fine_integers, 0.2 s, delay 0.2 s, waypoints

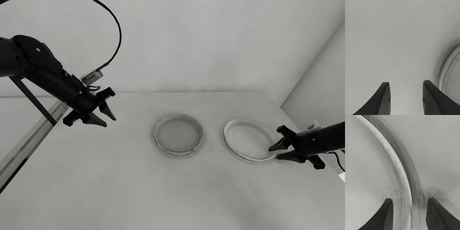R 324 -324 24, 28 29 -91, -66 -64 -40, 26. L 376 220 126, 18 -31 -93, 49 -80 36, 25. Camera 87 21 430, 71 0 -70, 0 -100 0
32420,-32430,2405,-25309,10643,-2040,2649,37578,22003,12627,26814,7581,1244,2513

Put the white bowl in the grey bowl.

32406,-32503,2381,-25368,10571,-1971,0,37479,21943,12504,26840,7548,1150,2530
